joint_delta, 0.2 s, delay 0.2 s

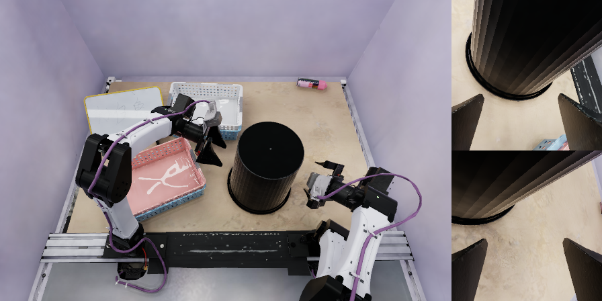R joints -34 37 33 -65 -61 -108, 187 -270 142, 64 62 -45, 74 -34 58, 92. L joints -24 105 75 -37 70 45, 274 20 141, -27 -91 -32, -92 15 35, 92. Camera -110 11 857, 48 -1 -87, 0 -100 0

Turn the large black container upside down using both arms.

done
